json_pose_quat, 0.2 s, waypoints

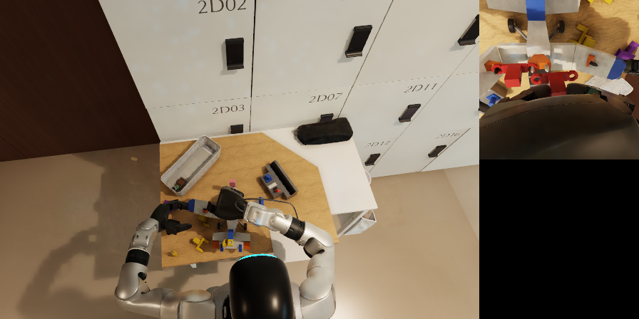R 307 66 175, 34 14 -93, 2 99 16, 17, tips -28 71 129, -27 95 124, -56 43 54. L 297 185 129, -2 -99 -16, 87 7 -50, 73, tips 11 41 131, 9 124 134, 43 42 58. Camera -32 39 1115, 47 -3 -88, -7 -100 0
{"right": {"position": [0.307, 0.066, 0.175], "rotation": [0.173, 0.026, 0.982, 0.075], "gripper": 0.017, "thumb": [-0.028, 0.071, 0.129], "index": [-0.027, 0.095, 0.124], "middle": [-0.056, 0.043, 0.054]}, "left": {"position": [0.297, 0.185, 0.129], "rotation": [0.319, 0.384, 0.656, -0.565], "gripper": 0.073, "thumb": [0.011, 0.041, 0.131], "index": [0.009, 0.124, 0.134], "middle": [0.043, 0.042, 0.058]}}

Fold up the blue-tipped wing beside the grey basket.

{"right": {"position": [0.311, 0.079, 0.164], "rotation": [0.171, 0.023, 0.982, 0.075], "gripper": 0.000}, "left": {"position": [0.296, 0.164, 0.159], "rotation": [0.321, 0.386, 0.651, -0.569], "gripper": 0.079, "thumb": [0.011, 0.042, 0.131], "index": [0.009, 0.123, 0.134]}}
